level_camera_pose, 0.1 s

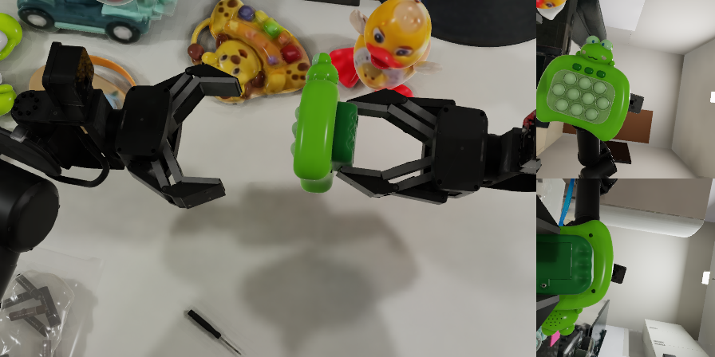R 79 701 253, -99 -7 11, 12 -15 98, 56. L -23 729 267, 98 -16 -10, -12 -14 -98, 107. Camera 954, 0 96 29, 100 0 0
R520675313401493511512485598056 L494682317598484490488486402107

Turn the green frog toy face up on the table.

R519673313402487512514486598043 L496682317598483489486486402107
